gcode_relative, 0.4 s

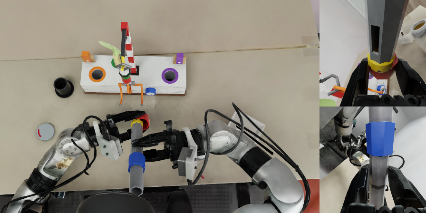R 187 -8 256, -21 97 10, 70 7 71, 26. L 272 -10 172, 34 -94 -7, -68 -19 -71, 36. Camera 79 -54 924, 29 0 -96, 1 -100 0

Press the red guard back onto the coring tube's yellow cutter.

T1 G91 G1 X2.5 Y-0.1 Z-3.4 A-0.9 B0.3 C-0.4 S0.0
T2 G91 G1 X-5.8 Y-2.0 Z7.7 A-0.9 B-0.8 C-0.5 S0.0
